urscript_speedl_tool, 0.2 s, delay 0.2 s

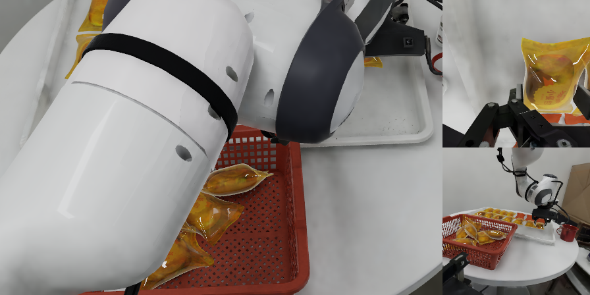R 140 820 905, 1 91 41, -100 0 4, 62. Camera 855, -9 76 64, 99 12 0

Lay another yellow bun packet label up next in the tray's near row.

speedl(in_tool([-0.001, -0.002, -0.001, 0.00, 0.00, 0.00]), a=5)
rq_move(77)
